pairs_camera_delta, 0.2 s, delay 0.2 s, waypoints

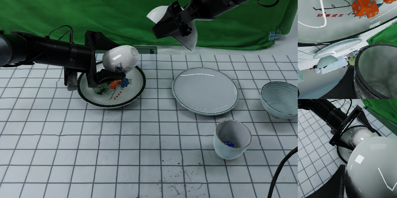R 48 -150 480, -66 20 73, 56 -52 65, 96. L -79 -94 635, 85 6 52, -14 -93 34, 75. Camera 505, 1 -67 -74

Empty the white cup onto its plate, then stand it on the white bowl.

R: position x=+0 y=+1 z=+0 rotation rx=-0.7 ry=-0.4 rz=+0.0 grip=-41 | L: position x=+20 y=+10 z=-17 rotation rx=+21.3 ry=-12.2 rz=+16.0 grip=-40
